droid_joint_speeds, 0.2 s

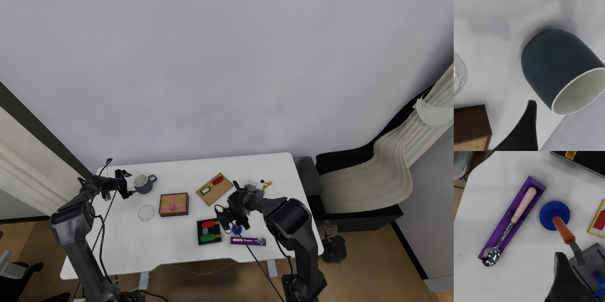R joints 32 113 -60 -1 39 -83, 281 -122 144, 1 0 -100, 90 45 1, 33. L joints 20 136 -93 -41 34 -54, 521 392 129, 47 -24 -85, 87 31 40, 81. Camera -44 -66 1058, 61 -4 -79, -9 -100 -2

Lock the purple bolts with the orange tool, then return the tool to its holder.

[0.00, 0.02, -0.01, 0.01, 0.01, 0.00, 0.68, 0.25, 0.34, -0.23, -0.72, 0.47, -0.25, 0.00]
